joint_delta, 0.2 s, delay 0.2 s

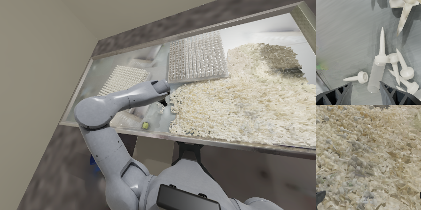R joints -5 40 -4 -99 60 10 64, 250 -492 206, 69 42 -59, 51 -86 -1, 82. L joints 147 65 -122 -95 -106 59 1, 446 223 85, 11 28 -95, -77 -58 -26, 25. Camera 182 -4 725, 32 34 -88, 12 -94 -32

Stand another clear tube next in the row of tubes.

L527622562619638497234499
